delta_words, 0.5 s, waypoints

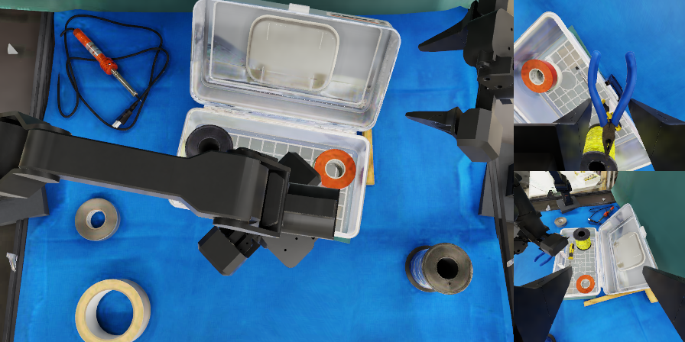R 200 504 223, -73 66 19, 24 -1 97, 86. L 15 682 77, 15 99 0, -70 10 -70, 40. Camera 812, 0 98 22, 100 0 0

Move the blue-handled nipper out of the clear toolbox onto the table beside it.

R right 0 tipaway 0 L left 8 down 63 near 108 cw 8 tipleft 5 close 40
